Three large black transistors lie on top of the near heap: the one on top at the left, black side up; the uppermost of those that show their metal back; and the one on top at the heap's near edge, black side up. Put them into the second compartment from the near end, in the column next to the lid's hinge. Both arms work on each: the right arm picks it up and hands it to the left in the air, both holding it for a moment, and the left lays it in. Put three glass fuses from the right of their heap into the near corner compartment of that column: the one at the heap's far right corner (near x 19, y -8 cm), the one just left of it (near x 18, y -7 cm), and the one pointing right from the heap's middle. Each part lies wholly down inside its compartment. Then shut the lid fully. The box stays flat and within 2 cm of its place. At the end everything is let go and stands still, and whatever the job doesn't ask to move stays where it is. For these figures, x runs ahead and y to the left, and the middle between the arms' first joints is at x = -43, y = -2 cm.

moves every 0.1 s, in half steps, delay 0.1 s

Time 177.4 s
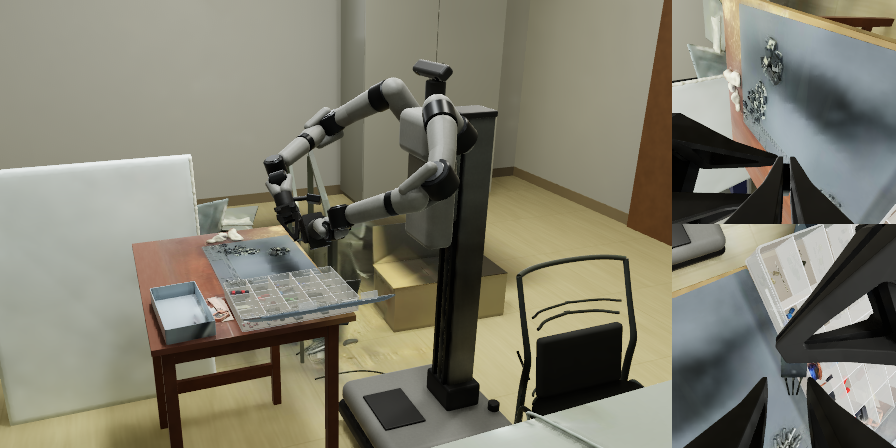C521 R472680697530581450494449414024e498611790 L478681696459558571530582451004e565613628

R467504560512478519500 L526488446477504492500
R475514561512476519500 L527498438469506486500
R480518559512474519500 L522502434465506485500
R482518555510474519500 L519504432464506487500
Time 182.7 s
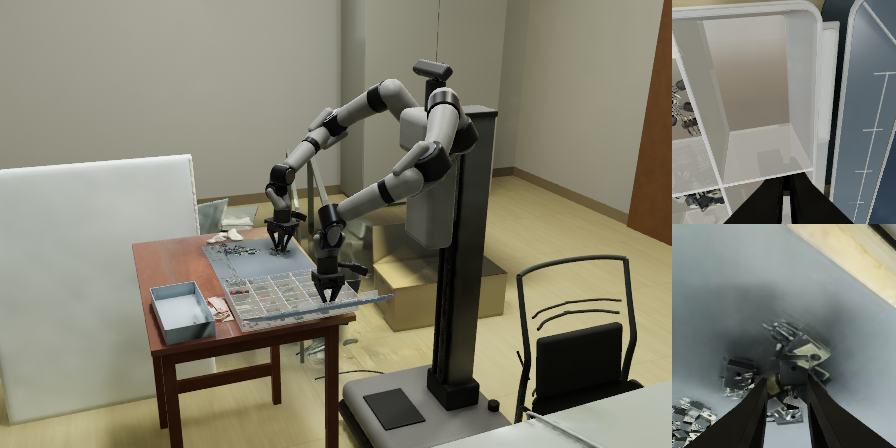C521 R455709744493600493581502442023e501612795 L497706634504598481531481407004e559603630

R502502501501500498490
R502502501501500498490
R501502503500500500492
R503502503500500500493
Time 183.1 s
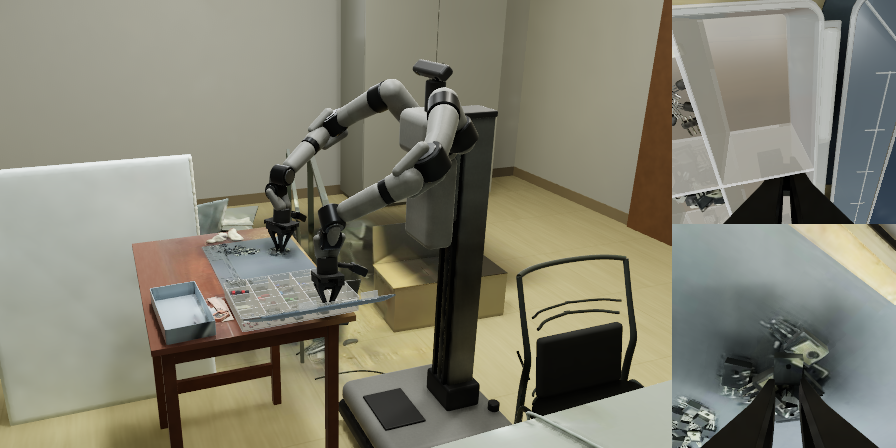C521 R455709744494600493581501442014e501612795 L497707634504598481531481407004e559603630

R503502503501500498495
R504502501501500498495
R501502503500500500505
hold
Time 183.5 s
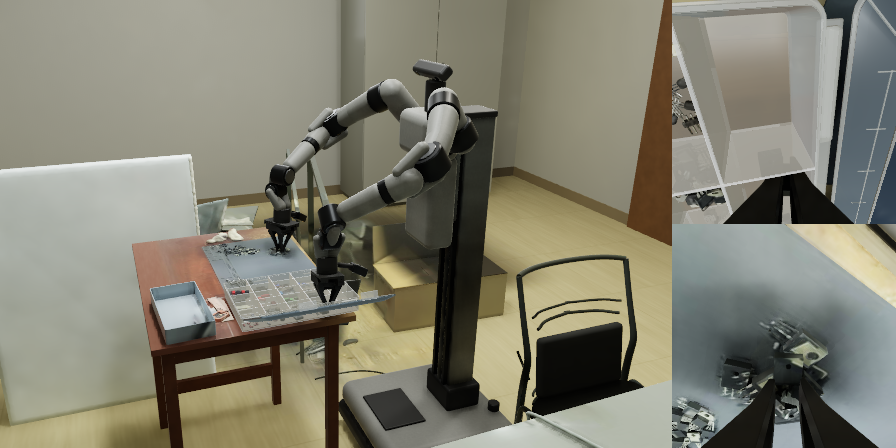C521 R456709744494600493581501442014e501612795 L497707634503598481531481407004e559604630

hold
hold
R497498501 L500500500503500499514
R494494504 L499500502504500500506
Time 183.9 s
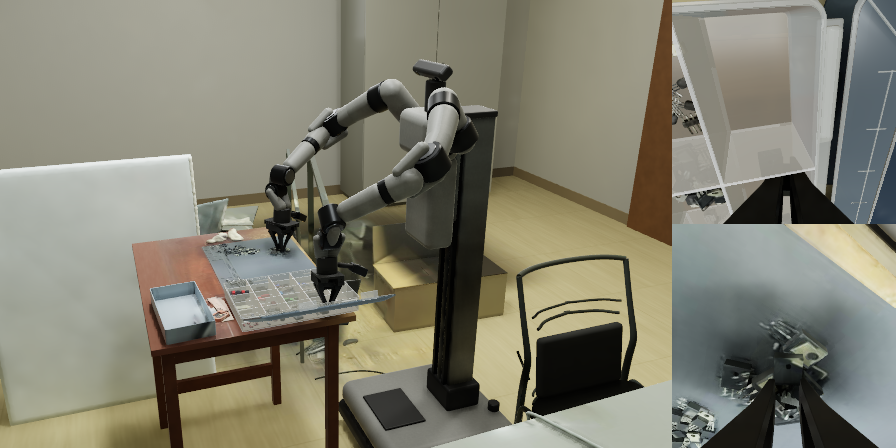C521 R456709744494600493581501442014e501612795 L497707634503598481531481407006e559604630

R495482502 L499504504511500504500
R492472504 L494506504517500506500
R492460504 L497504503521500508500
R494454500 L501502503523500506500
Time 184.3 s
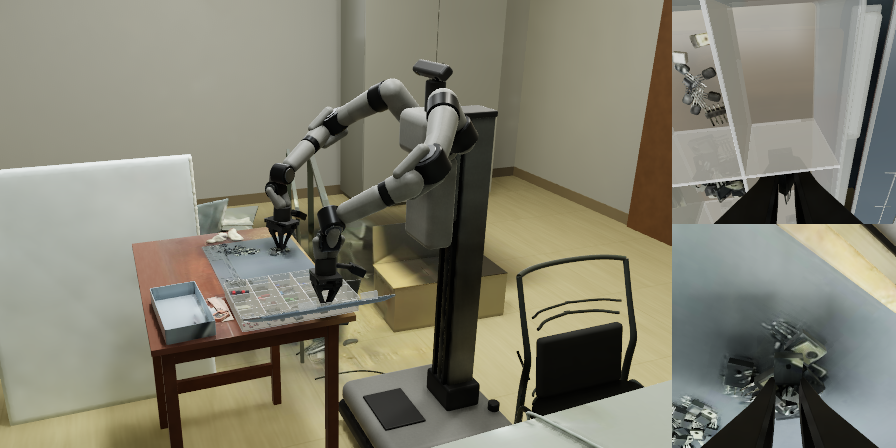C521 R456707744495600493581500442014e501610795 L495707637499600491531492405010e560605630

R495446490498504499500e498462499 L507480498514500503500
R497440486499510497500e497462497 L506460496
R498448471496516492500 L503436499502500501500
R499462461493520491500 L494420500501500503500
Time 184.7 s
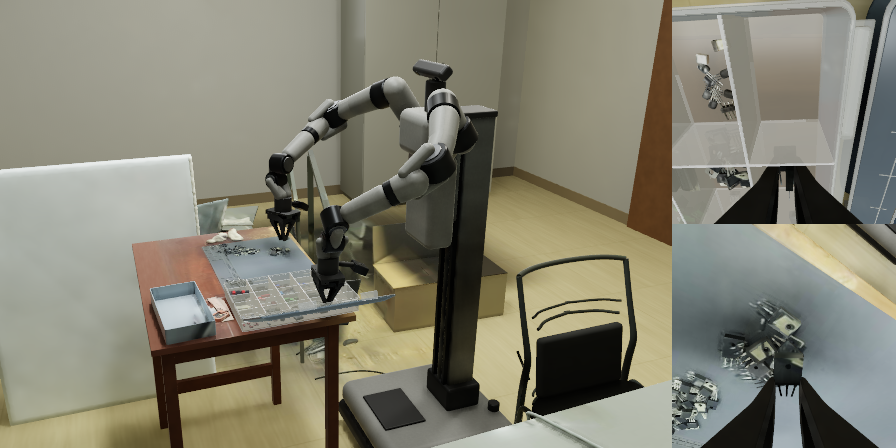C521 R458699742499600492578496438014e501605796 L496703638497600501532502405009e562603629

R501476468495516492500 L498438495
R505482463493516489500 L498452516511496504507
R503480456492522488500 L496454541524496509507
R500482466494514493500 L495468530519496507505
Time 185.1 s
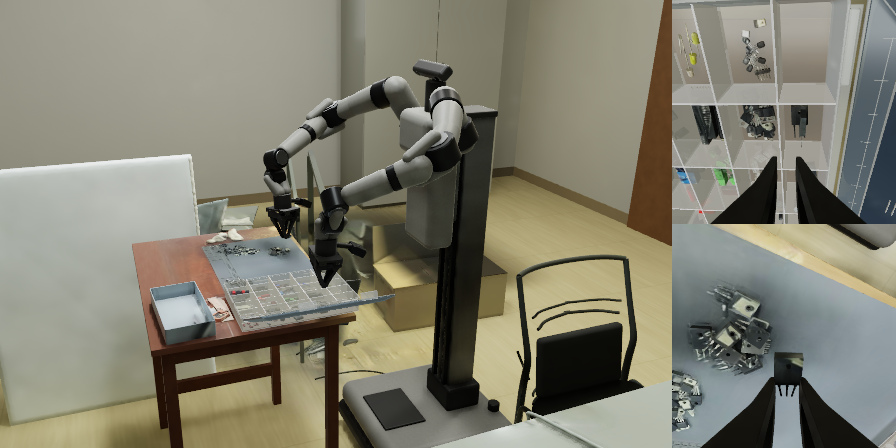C521 R461695736507599488568486428014e500604794 L494691641494600507533509406013e565596628

R499480463494514493500 L493476531520494509500
R501478456493524489500 L486472550527494512500
R508476443490526486500 L480468559532492516500
R508478443490526486500 L482472560533492514500
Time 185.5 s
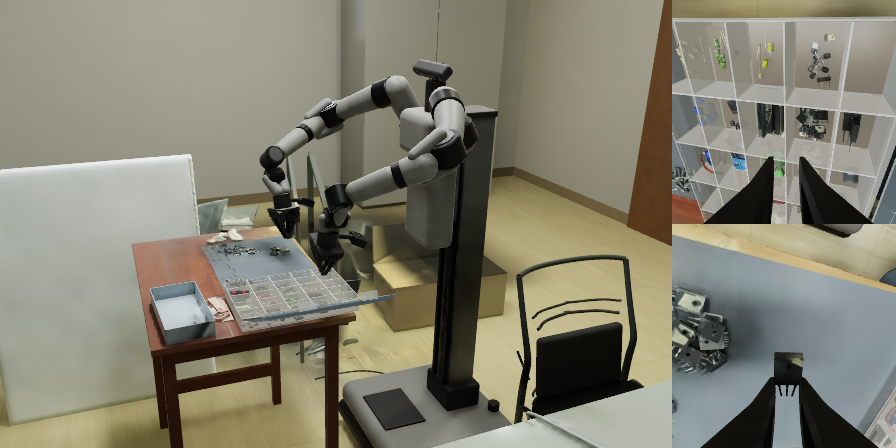C521 R463692728514597481555477420014e499604791 L493686651487596525534528410016e568595627

R510482448491526484500 L487474559533492514500
R508480450490526486500 L483472558533492514500
R507478447490526486500 L485470558535492515500
R509478448492524486500 L483470558533492514500
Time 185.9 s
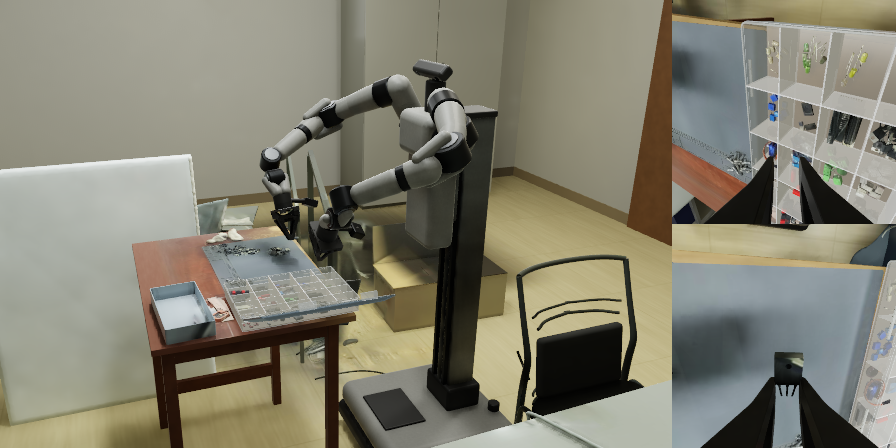C521 R467689717522593471536465413014e498603788 L489681665476585546534552422016e571597626

R509480448492524486500 L485472558533492514500
R510480448491526484500 L482470560533492514500
R510480448491526484500 L482476561533492514500
R510482455492522486500 L480484559529492513500
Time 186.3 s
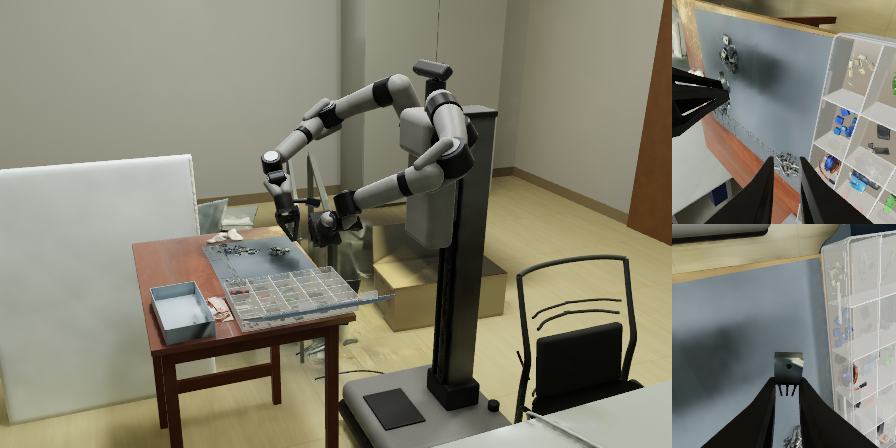C521 R470687707526588461514456411014e498603786 L486675678465569563532572438016e572600625

R509484465495514492500 L486490544521496508500
R505488474496510494500 L484502537511498504500
R501490479497508497500 L478508530
R502490482497506497500 L481510527
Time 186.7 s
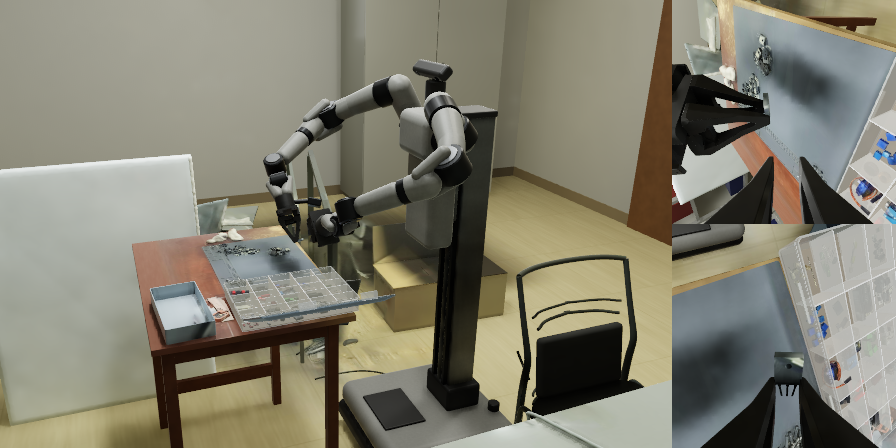C521 R472685701528585455501453412014e498604786 L484675686460560570530580449016e571605625

R504490484497506497500 L486508520
R501492485497504497500 L487510512
R500492487499504497500 L490512509499498502500
R500492489 L491510507
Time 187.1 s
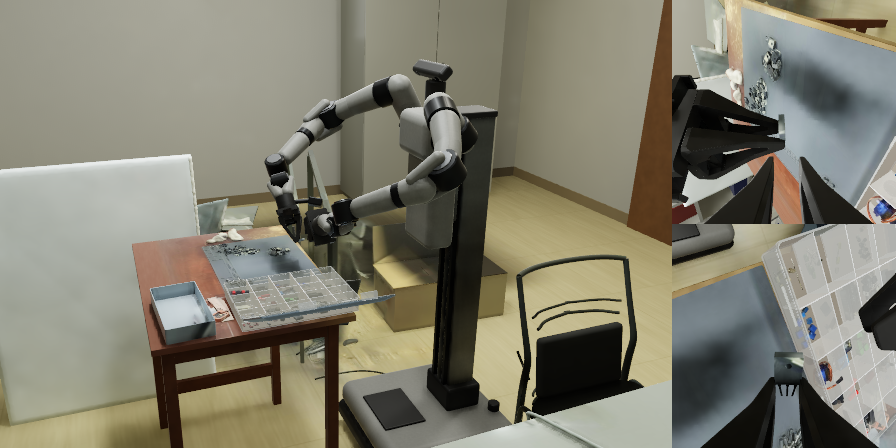C521 R473684698528583452497451413014e498604786 L481676691460558571529582450016e568608626

R499494491498504499500 L493506506
R500492489 L492504505
R499492491 L492504505
R499492491498502499500 L492508504500500500500
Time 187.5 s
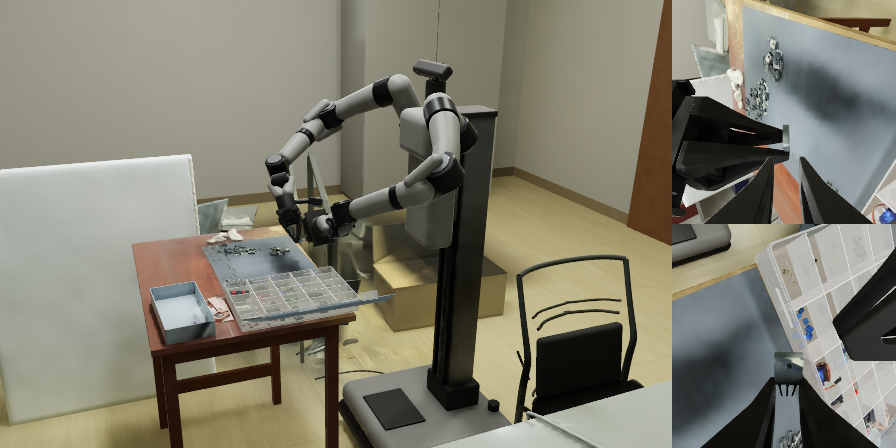C521 R473684698528583452494451413014e498604786 L480677693459557571529582451016e567609627

R499492491 L495508502
R498494493 L496502500
R498494493
R498494495 L497498497
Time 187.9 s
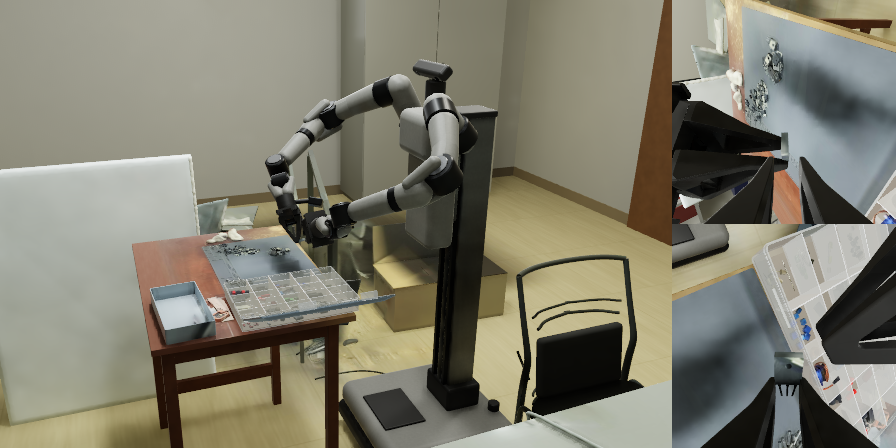C521 R473683697528582451493451413014e498604786 L480678694460557572529582451016e566611627

R498494495 L497498497
R498494495 L497498497
R499496497 L497498497
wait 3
L498508510
L496512518
L496512522
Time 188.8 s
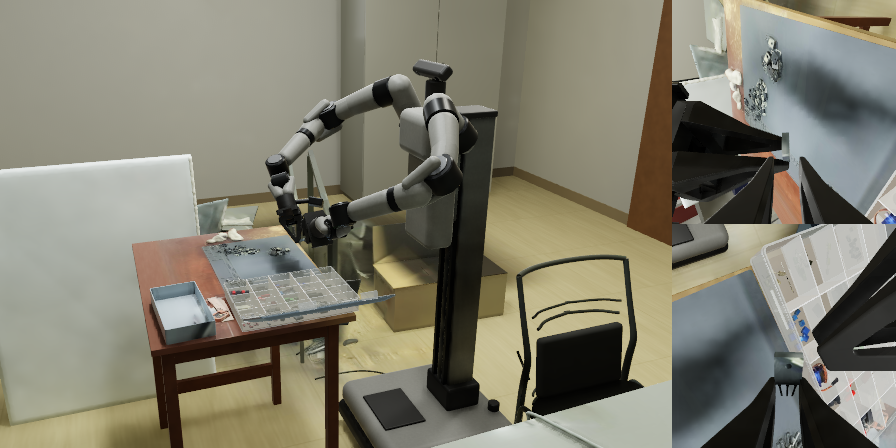C521 R473683697529582451493451413014e498604786 L479679694459557571529582450016e566611627

L500514517
L500512511
L499512508
L498510510
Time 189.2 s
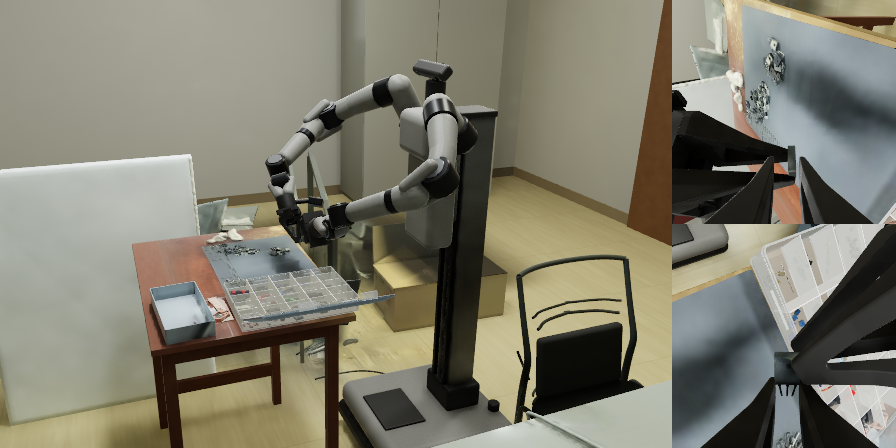C521 R473683697529582451493451413014e498604786 L478680697459557571528582451016e564613628

L500510511
L501510509
L500510506
L499510508
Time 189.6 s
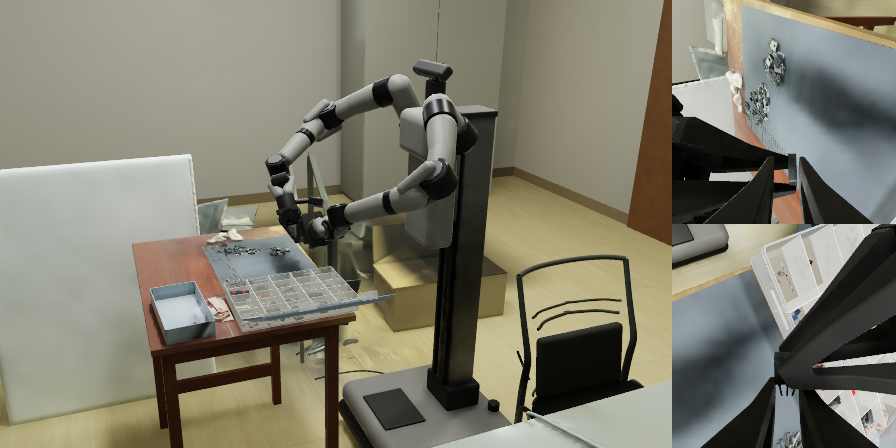C521 R473683697528582451493451413014e498604786 L477681698459557571528582451016e564614629

L500506506500500500495
L500504504500500500495
L501504503501500498494
L502504501501498498495
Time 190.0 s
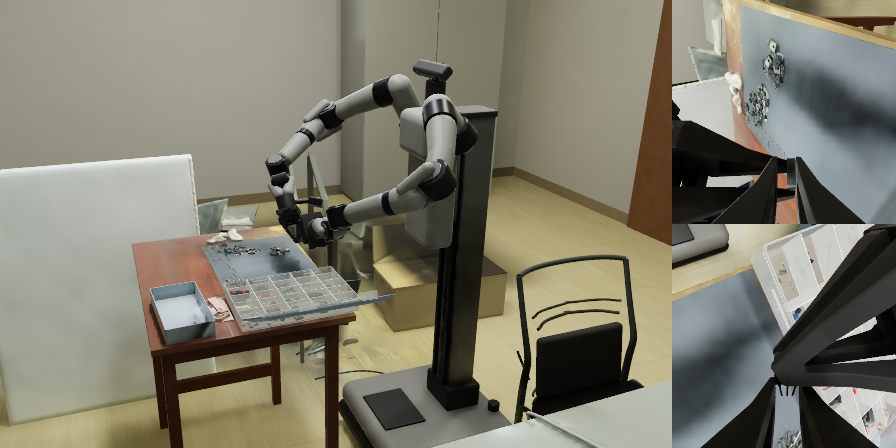C521 R473683697528583451493451413014e498604786 L477682699459557571528582450010e563615629

L503502503503500499495
hold
L503502503
L503500503
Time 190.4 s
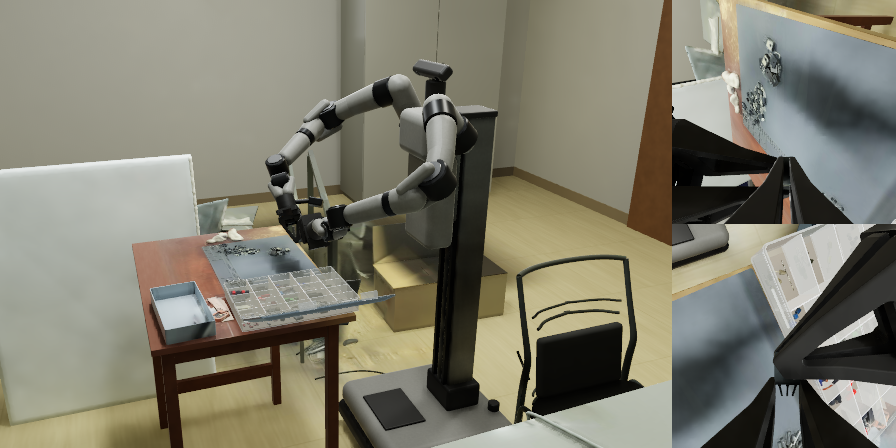C521 R473683697528583451493451413014e498604786 L477682698459558571529582450004e563615629

L501500503500500500506
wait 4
R500500500500502500514
R500500500500502500510
R496498500500500500505
R493498502
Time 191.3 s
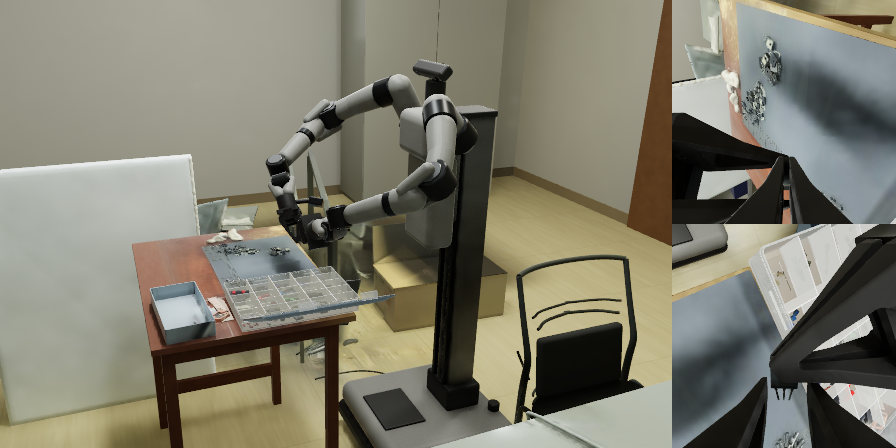C521 R474683696528582451493451413024e498604786 L477682698459558571529582450003e563615629

R490496505 L512490490
R487492506 L525478479
R483488511 L532478459493500495500
R479482516 L530480443485502494500
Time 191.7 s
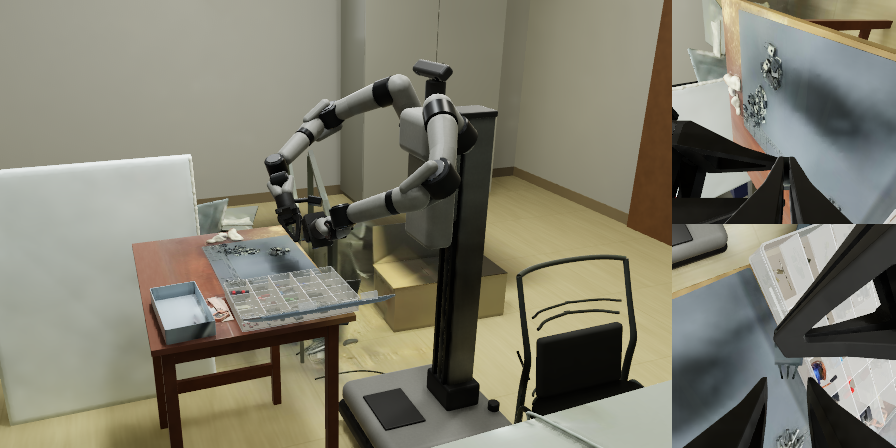C521 R472682697529582451493450413024e497604786 L480681697460558571529582450003e566612628

R475478521 L525486432474506490500
R478480526 L524498428465506485500
R482482536 L519500426463506484500
R485482541 L518502428463506484500
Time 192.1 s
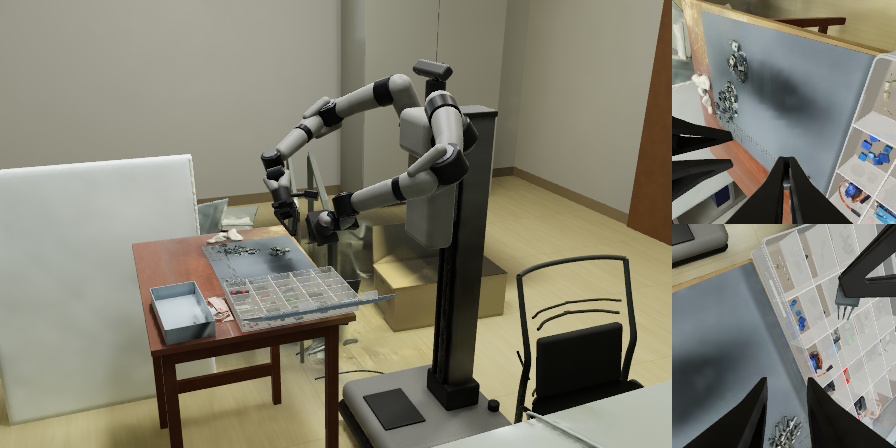C521 R470678700529582450493450414024e498602787 L485679685467573560533569435003e569603626

R489480547 L517504425463506484500
R494478551 L518504428463508484500
R496476552 L516502427462506486500
R495478554 L519500430463506484500
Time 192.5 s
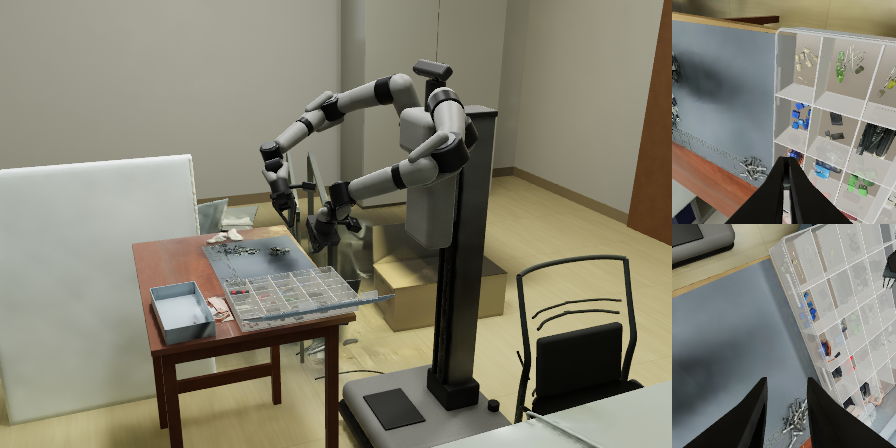C521 R468674708528582451493450414024e500598792 L488681670478589539536545418003e569596627

R499480555 L519500430463508484500
R499480555 L515500431463508484500
R500478553 L515500435463508484500
R500478553 L516502433463508484500
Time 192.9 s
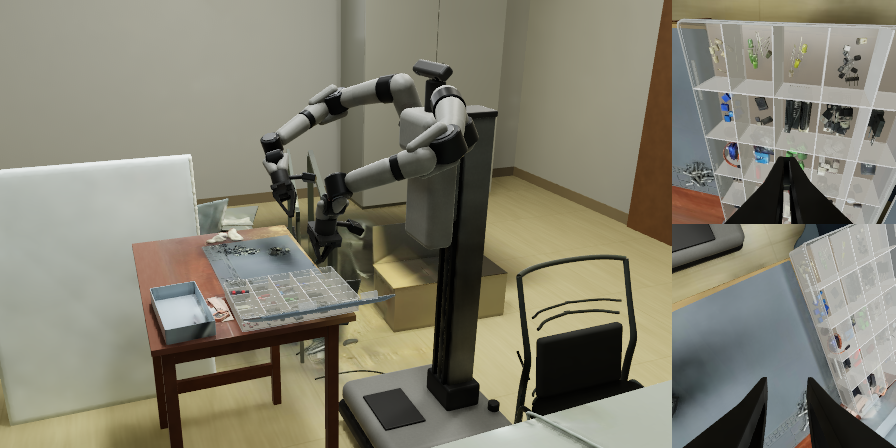C521 R467670719528582451493451413024e503593797 L492682656490598515537518409003e568592628

R500478553 L515504431463508484500
R499480549 L513508435467508486500
R501488532 L509506459477506492500
R501492522 L506516479489504496500
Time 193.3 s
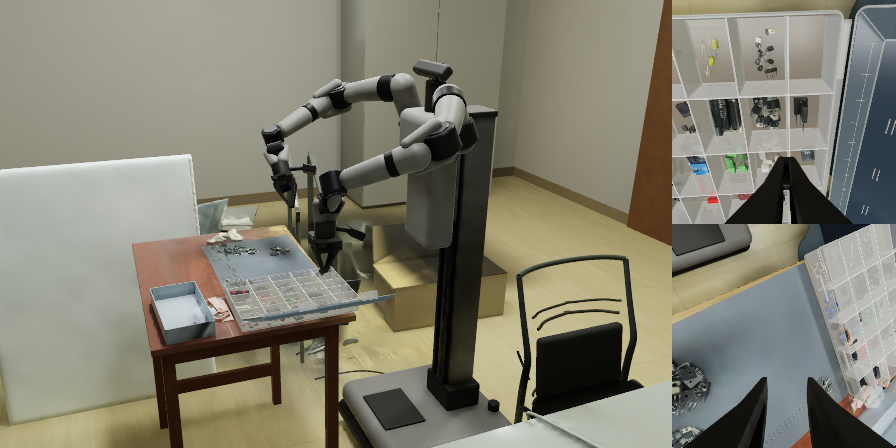C521 R467666728528583451493451413024e507590801 L495684643500600492534493406003e565590629

R502494518 L503526486492502497500
R500492517 L503528486
R500494517 L505528491497502497500
R499494515 L505522491
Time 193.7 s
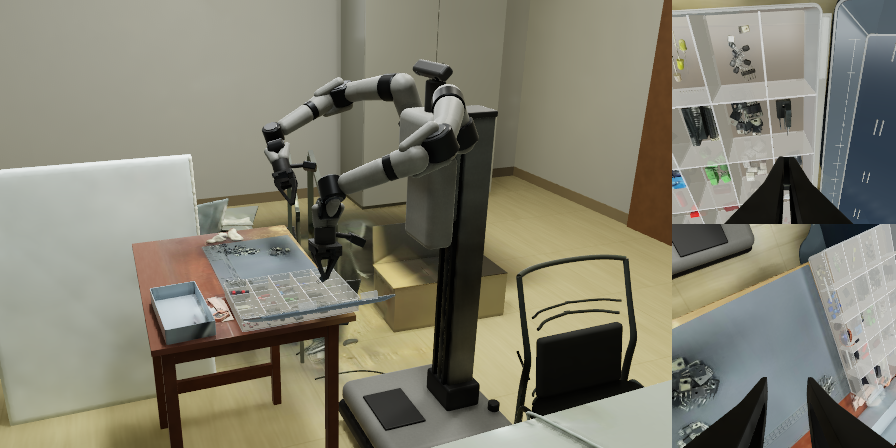C521 R467664731528583451493451413024e508589802 L495687640501599487532487406003e563592630

R500496513 L502518494
R500498511 L501514496
R501498509 L501512496498500499500
R501498509 L499510497
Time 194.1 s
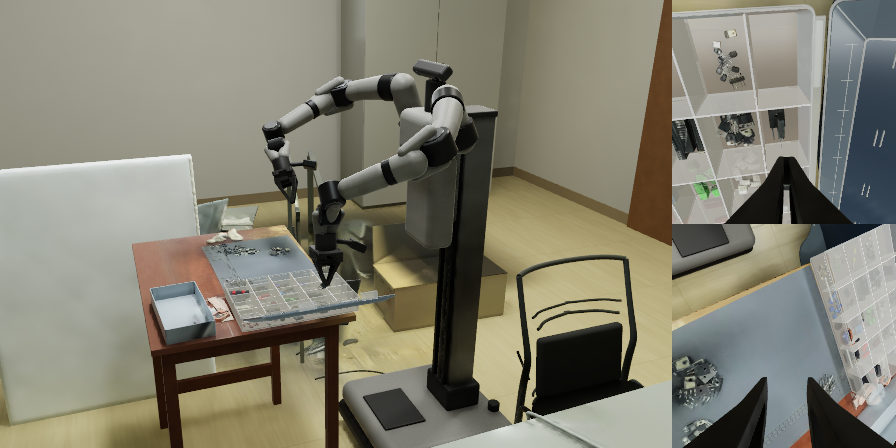C521 R467664732528582451494451413024e508588803 L496691638502599485531486406003e563594630

R500498511 L500510496
R500498511 L502512494
R499498508 L501508496
R500500504 L500504500
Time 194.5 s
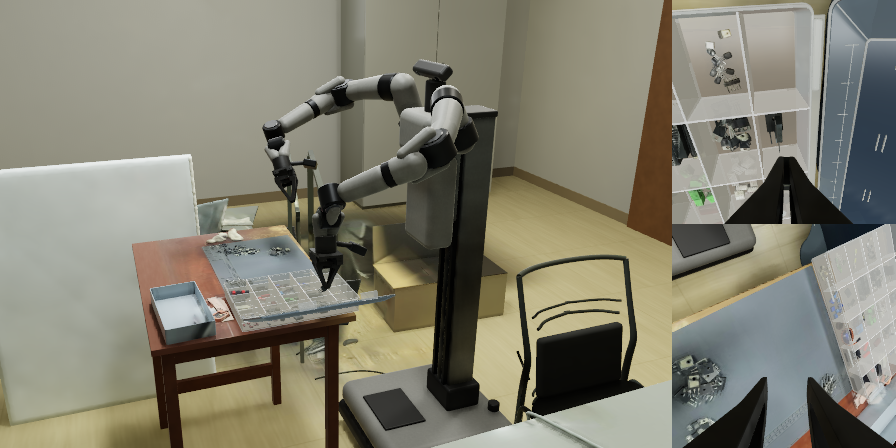C521 R468663733528582451494451413024e509588803 L496693638502599485531485406003e562595630

R500500504
R499500504
R499500504
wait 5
L499522491
L501540485
L505538491
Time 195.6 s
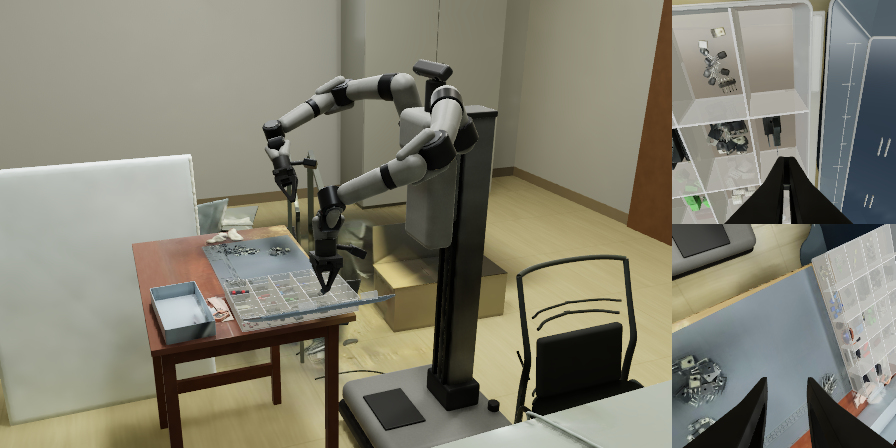C521 R468663734528582451493451413024e509588804 L496696636502599484531484406003e562597630

L501528496
L495522496
L495520492502500501500
L500520496
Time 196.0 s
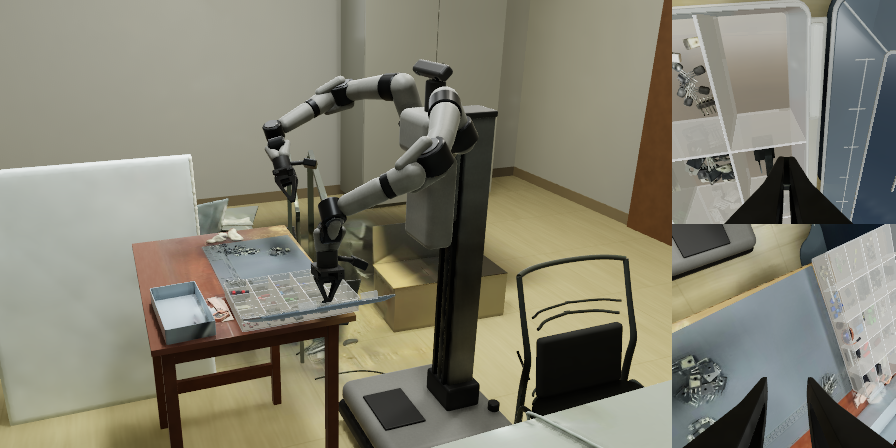C521 R468663734528582451493451413024e509588804 L497702635503599485531485406003e561601630

L499514497
L499510502
L499508502
L500508500
